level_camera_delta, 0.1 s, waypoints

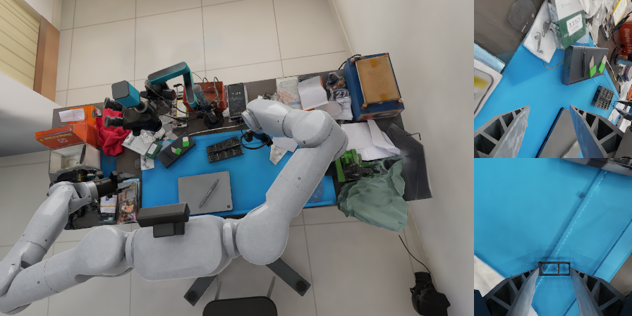R -45 1126 373, 0 100 0, -57 0 82, 29. L -576 1042 186, 57 74 36, 52 -67 53, 39. Camera 1143, -13 96 25, 99 14 0

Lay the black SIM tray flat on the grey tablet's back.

R495479498500501499495 L500500500500500499499
